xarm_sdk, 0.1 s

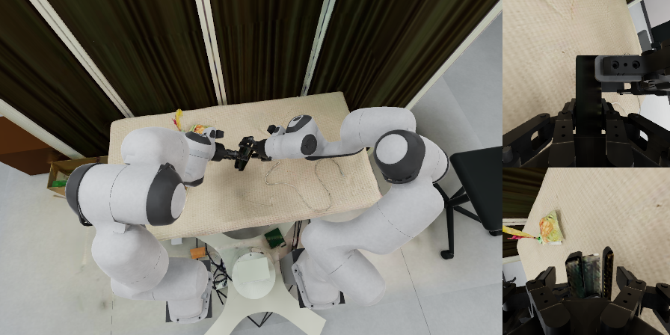R 477 -23 124, 36 61 -71, -36 -61 -71, 73. L 450 4 112, 2 -77 -64, -37 -60 71, 26. Camera -22 -8 1104, 39 -2 -92, -9 -100 -1
right.set_servo_cartesian([477.3, -23.5, 124.3, -134.9, 0.1, -30.6])
right.set_gripper_position(731)
left.set_servo_cartesian([449.8, 4.1, 112.1, 131.9, -17.2, -13.1])
left.set_gripper_position(260)

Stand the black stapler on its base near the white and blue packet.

right.set_servo_cartesian([477.2, -27.1, 124.3, -135.2, -0.1, -30.7])
right.set_gripper_position(729)
left.set_servo_cartesian([449.1, 4.1, 113.4, 131.9, -17.2, -13.1])
left.set_gripper_position(2)
